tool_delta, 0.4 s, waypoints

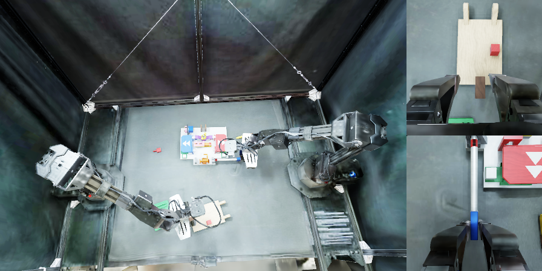R 156 997 363, -25 97 -1, -2 0 100, 11. L -60 949 114, 45 88 16, 31 1 -95, 39. Camera 1036, -2 90 43, 100 2 0

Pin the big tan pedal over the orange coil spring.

R500500500500500500489 L473510534498502500501
